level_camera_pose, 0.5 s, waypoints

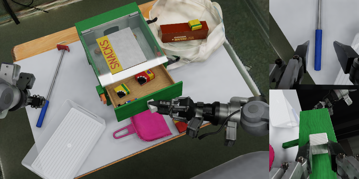R 52 802 281, -97 14 18, -10 -97 24, 26. L -323 895 331, 5 95 31, 99 0 -17, 41. Camera 979, 0 92 39, 100 0 0
R513700320403514518490403524026 L419724333505595531599500483041

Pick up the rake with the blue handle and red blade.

R513698321403518516488405529000 L419724333505595531599500483042
